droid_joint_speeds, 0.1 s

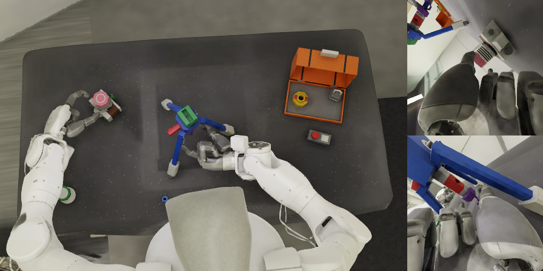R joints 24 -32 44 93 83 -36 -23, 445 24 110, 84 53 12, 53 -85 4, 55, tips -54 -65 199, -51 -129 198, -23 -77 97, -4 -81 91, 15 -88 82. L joints 51 -53 16 54 -55 -6 26, 568 336 79, 37 -78 -51, 90 43 0, 59, tips -50 64 200, -49 134 199, -21 75 100, -1 76 94, 18 83 84. Camera 75 26 1538, 24 -2 -97, -10 -100 0

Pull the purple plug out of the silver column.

[0.03, 0.02, 0.00, -0.04, 0.00, -0.01, 0.00, 0.40, 0.000, 0.000, 0.000, 0.000, 0.000, 0.000, 0.000, 0.000, 0.000, 0.000, 0.000, 0.000, 0.000, 0.000, 0.000, 0.00, 0.00, 0.00, 0.00, 0.00, 0.00, 0.00, 0.38, 0.000, 0.000, 0.000, 0.000, 0.000, 0.000, 0.000, 0.000, 0.000, 0.000, 0.000, 0.000, 0.000, 0.000, 0.000]
